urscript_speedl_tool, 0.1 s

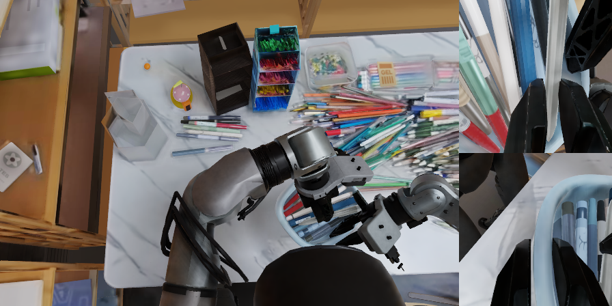R 198 638 52, -69 63 -34, -56 -17 81, 13. L 172 618 91, 36 83 -43, 18 -52 -84, 10. Camera 749, 0 95 32, 100 0 0

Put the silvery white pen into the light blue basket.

speedl(in_tool([0.000, 0.000, 0.000, 0.00, 0.00, 0.00]), a=5) # right
rq_move(242) # right
speedl(in_tool([0.003, -0.005, -0.008, -0.02, 0.01, -0.03]), a=5) # left
rq_move(255) # left
